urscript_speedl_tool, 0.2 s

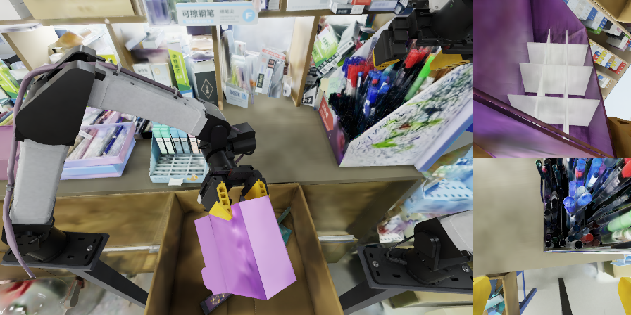R 332 171 415, 3 86 51, 100 0 -7, 94. L 6 353 202, 41 10 -91, 79 47 40, 74. Camera 499, -2 72 69, 100 2 0

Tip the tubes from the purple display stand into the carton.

speedl(in_tool([0.000, 0.000, 0.000, 0.00, 0.00, 0.00]), a=5) # right
rq_move(0) # right
speedl(in_tool([-0.003, -0.002, 0.000, 0.00, 0.00, 0.00]), a=5) # left
rq_move(73) # left
